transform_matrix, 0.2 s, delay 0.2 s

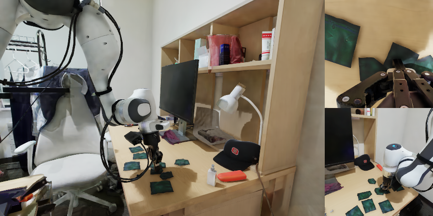R 551 -27 19, 11 -18 -98, 17 97 -16, 0. Camera 191 -551 390, 58 80 -16, 81 -59 2
matrix: -0.979 0.170 0.109 0.551 0.148 0.972 -0.183 -0.027 -0.137 -0.163 -0.977 0.019; gripper: 0.000

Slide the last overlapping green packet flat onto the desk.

matrix: -0.981 0.171 0.094 0.523 0.152 0.971 -0.183 -0.024 -0.123 -0.166 -0.978 0.015
